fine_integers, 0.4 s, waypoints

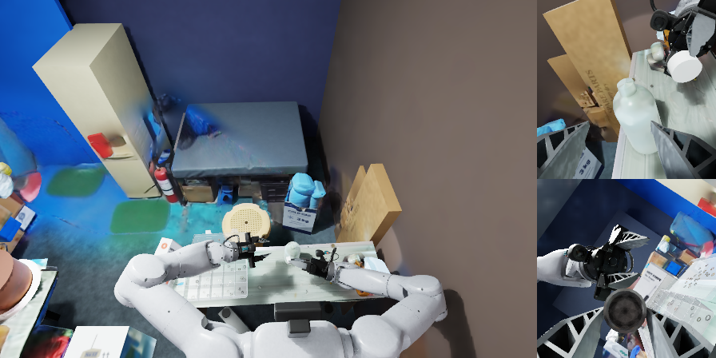R 347 -34 180, 24 96 12, 54 -3 -84, 30. L 405 61 189, 29 -86 -41, -93 -15 -33, 47. Camera -84 77 1257, 63 -2 -78, -4 -100 0
34664,-3363,17976,-14698,-2356,-6519,2988,40468,6073,18860,15931,-16779,13490,4748

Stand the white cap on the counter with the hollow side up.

32774,-3900,14549,-16638,-3863,-6768,1502,42035,7039,15494,18606,-16564,11690,4134
